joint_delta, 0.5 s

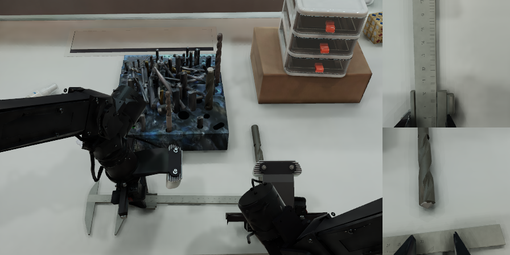R joints 44 92 27 18 38 31, 308 -157 14, 79 -8 -60, -8 -100 2, 33. L joints -28 115 79 -46 14 64, 326 79 14, -2 -29 -96, -100 5 1, 29. Camera -124 13 718, 66 -4 -75, -5 -100 1

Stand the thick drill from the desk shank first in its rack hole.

R441537569496435445501 L500501500503502499489
